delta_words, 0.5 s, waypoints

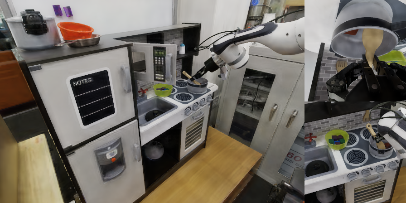R 233 391 951, -64 70 33, -46 -1 -89, 19. Camera 468, -2 50 87, 100 4 0

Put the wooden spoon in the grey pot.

R down 11 away 2 tipaway 0 close 19
